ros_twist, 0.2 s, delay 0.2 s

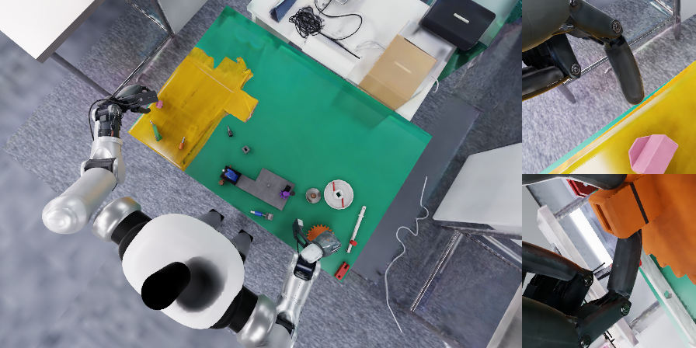R 334 -365 49, -7 -42 -90, 94 -32 8, 22, tips 72 131 59, 54 127 142, 33 96 74, 11 104 76, -12 113 68. L 371 594 81, 22 -31 -92, -90 -42 -8, 54, tips 54 -120 102, 2 -148 153, -10 -96 73, -31 -98 75, -50 -97 68. Camera 291 -68 1117, 11 7 -99, 59 -80 1

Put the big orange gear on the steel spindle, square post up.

right_twist: {linear: {x: 0.272, y: 0.351, z: 0.198}, angular: {x: 0.23, y: -0.54, z: 1.07}}
right_gripper: {position: 0.005}
right_thumb: {thumb_x: 0.000, thumb_y: 0.000, thumb_z: 0.000}
right_index: {index_x: 0.000, index_y: 0.000, index_z: 0.000}
right_middle: {middle_x: 0.000, middle_y: 0.000, middle_z: 0.000}
right_ring: {ring_x: 0.000, ring_y: 0.000, ring_z: 0.000}
right_little: {little_x: 0.000, little_y: 0.000, little_z: 0.000}
left_twist: {linear: {x: 0.000, y: 0.000, z: 0.000}, angular: {x: 0.00, y: 0.00, z: 0.00}}
left_gripper: {position: 0.058}
left_thumb: {thumb_x: 0.000, thumb_y: 0.000, thumb_z: 0.000}
left_index: {index_x: 0.000, index_y: 0.000, index_z: 0.000}
left_middle: {middle_x: 0.000, middle_y: 0.000, middle_z: 0.000}
left_ring: {ring_x: 0.000, ring_y: 0.000, ring_z: 0.000}
left_little: {little_x: 0.000, little_y: 0.000, little_z: 0.000}
